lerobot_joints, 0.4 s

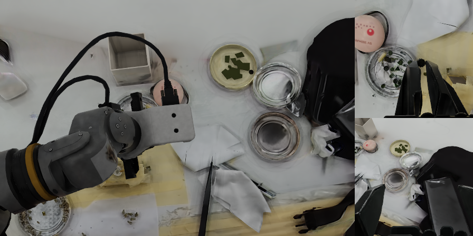R joints 22 -35 -68 -45 18 67 82, 167 -276 188, 75 34 -57, 39 -92 -3, 82. L joints -62 44 -61 -26 -26 74 -38, 251 32 53, 14 -33 -93, -99 -5 -13, 8. Camera 97 14 711, 26 -3 -96, -13 -99 0
{"right_j1.pos": 22.1, "right_j2.pos": -35.0, "right_j3.pos": -68.3, "right_j4.pos": -45.0, "right_j5.pos": 18.4, "right_j6.pos": 66.9, "right_j7.pos": 81.6, "right_grip.pos": 100, "left_j1.pos": -62.0, "left_j2.pos": 44.1, "left_j3.pos": -61.4, "left_j4.pos": -26.3, "left_j5.pos": -25.8, "left_j6.pos": 74.0, "left_j7.pos": -38.5, "left_grip.pos": 9}

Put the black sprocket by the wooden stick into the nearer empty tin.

{"right_j1.pos": 22.1, "right_j2.pos": -35.0, "right_j3.pos": -68.3, "right_j4.pos": -45.0, "right_j5.pos": 18.4, "right_j6.pos": 66.9, "right_j7.pos": 81.6, "right_grip.pos": 100, "left_j1.pos": -72.5, "left_j2.pos": 34.7, "left_j3.pos": -75.3, "left_j4.pos": -22.0, "left_j5.pos": -18.0, "left_j6.pos": 66.0, "left_j7.pos": -40.4, "left_grip.pos": 0}
